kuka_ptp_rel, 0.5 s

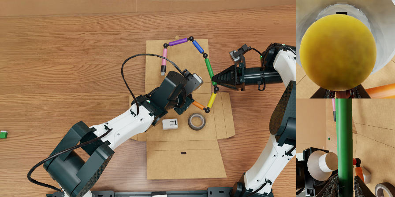R joints -15 122 88 -81 -67 -33, 369 -194 140, 10 93 -36, 8 -37 -93, 13. L joints -44 105 63 1 6 6, 343 -103 102, 47 -59 -66, -79 -62 -1, 13. Camera 20 33 895, 36 0 -93, -3 -100 -1

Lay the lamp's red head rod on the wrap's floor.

R: PTP_REL {A1 0.00, A2 -0.33, A3 -0.58, A4 0.80, A5 -0.12, A6 0.45}
R: GRIP(0.0)
L: PTP_REL {A1 -2.68, A2 1.49, A3 5.76, A4 -10.47, A5 -3.76, A6 -18.01}
L: GRIP(0.0)
